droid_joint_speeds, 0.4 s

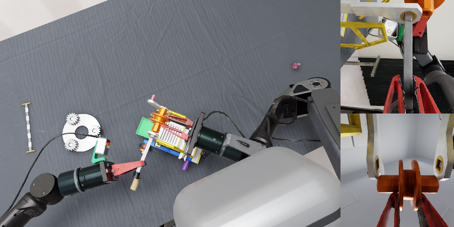R joints 1 150 -27 -120 -75 -112, 334 17 293, 74 68 -1, -68 74 -1, 19. L joints -14 115 -57 -83 41 23, 276 129 259, -18 -98 1, 1 1 100, 9. Camera 217 68 923, 21 -10 -97, -44 -90 0

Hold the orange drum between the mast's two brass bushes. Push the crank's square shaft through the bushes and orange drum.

[-0.03, 0.00, -0.02, -0.03, 0.03, 0.00, 1.00, 0.00, 0.00, 0.00, 0.00, 0.00, 0.00, 1.00]
